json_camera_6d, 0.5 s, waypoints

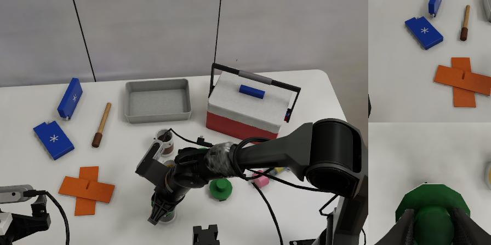R -50 181 882, -28 44 86, 46 -72 52, 28. L -322 151 698, -10 -37 92, 99 -9 8, 100. Camera 919, 0 -59 -81
{"right": {"position": [-0.050, 0.181, 0.882], "rotation": [-0.841, -0.541, 0.002, 0.463, -0.719, 0.518], "gripper": 0.028}, "left": {"position": [-0.322, 0.151, 0.698], "rotation": [-0.057, -0.924, -0.378, 0.993, -0.092, 0.076], "gripper": 0.100}}

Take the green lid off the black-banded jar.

{"right": {"position": [-0.058, 0.182, 0.887], "rotation": [-0.839, -0.543, -0.027, 0.449, -0.721, 0.527], "gripper": 0.000}, "left": {"position": [-0.322, 0.151, 0.698], "rotation": [-0.057, -0.924, -0.378, 0.993, -0.092, 0.076], "gripper": 0.100}}
